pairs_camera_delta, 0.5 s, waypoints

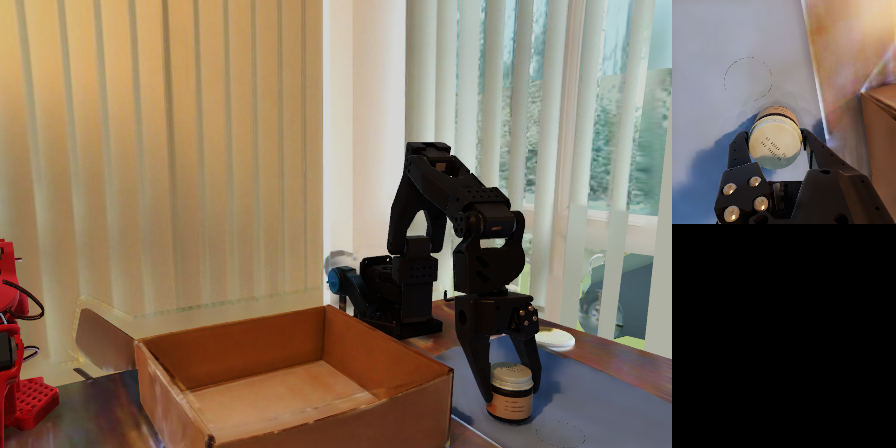R 158 154 526, 3 100 1, -96 3 -27, 42. Camera 265, 1 -99 -16

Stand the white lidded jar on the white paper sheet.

position x=-4 y=-12 z=-2 rotation rx=+1.5 ry=-2.0 rz=+0.4 grip=+11
